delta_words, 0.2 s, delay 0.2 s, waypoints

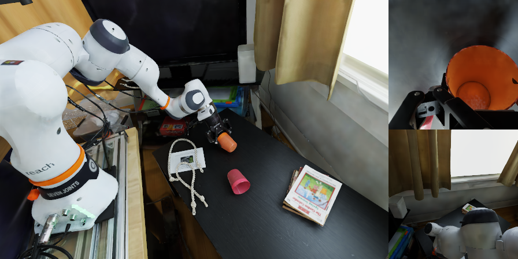R 26 734 651, 35 83 -43, 80 -3 59, 73. Camera 771, -12 68 72, 98 18 0

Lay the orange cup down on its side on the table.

R left 2 down 20 near 5 tipleft 2 close 40
